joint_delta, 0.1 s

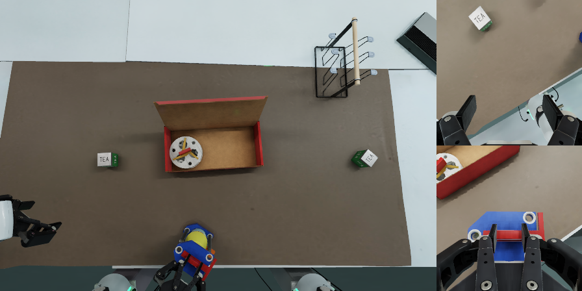R joints 61 2 16 -107 -31 93 117, 231 60 253, 45 -33 -83, -54 -84 4, 36. L joints 21 -36 -15 -131 -12 94 47, 362 427 303, -3 -6 -100, -55 -83 7, 88. Camera 458 11 882, 15 -2 -99, 1 -100 2

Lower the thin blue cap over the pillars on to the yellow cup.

R500505500510501493499464
